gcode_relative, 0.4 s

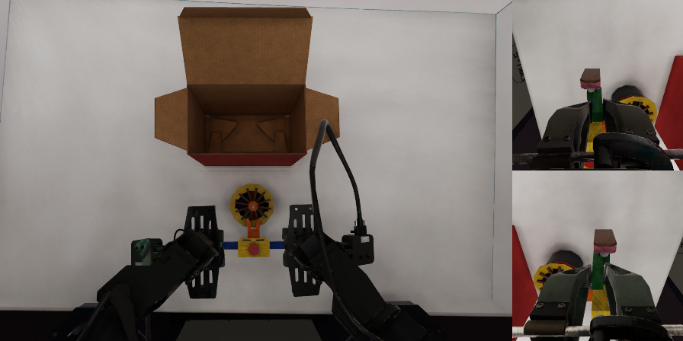R 207 -80 131, 0 13 -99, -100 0 0, 12. L 207 62 127, 0 -14 -99, 100 0 0, 12. Camera 298 -4 854, 7 -1 -100, -1 -100 1

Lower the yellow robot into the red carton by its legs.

T1 G91 G1 X0.3 Y0.4 Z0.1 A-0.2 B0.0 C0.0 S0.0
T2 G91 G1 X-0.2 Y0.4 Z-0.8 A0.0 B0.0 C0.0 S0.0
